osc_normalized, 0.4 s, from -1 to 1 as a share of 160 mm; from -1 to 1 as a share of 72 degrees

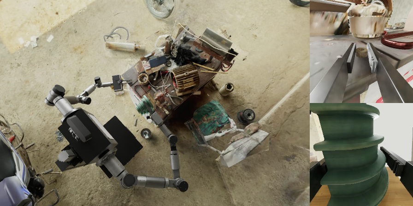R 410 -70 478, 9 99 8, -1 -8 100, 60. L 520 288 11, 84 -54 -6, -54 -84 0, 18. Camera 260 -331 1746, 16 17 -97, 73 -68 0

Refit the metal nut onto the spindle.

[0.010, 0.006, 0.011, 0.001, 0.007, 0.002, 0.59, 0.000, 0.002, -0.002, 0.000, 0.000, 0.000, 1.00]
